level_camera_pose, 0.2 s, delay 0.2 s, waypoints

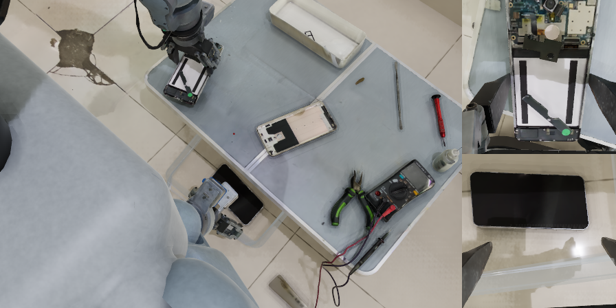R -14 1068 280, 30 90 32, 73 0 -68, 101. L -76 822 514, 3 100 7, 92 0 -39, 72. Camera 1126, 0 93 37, 100 0 0
R496767320530590532573500432101 L481706379503600507592500461072

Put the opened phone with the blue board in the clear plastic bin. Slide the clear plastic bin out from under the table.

R486767310523594525573500432101 L473706371505600506581499442059
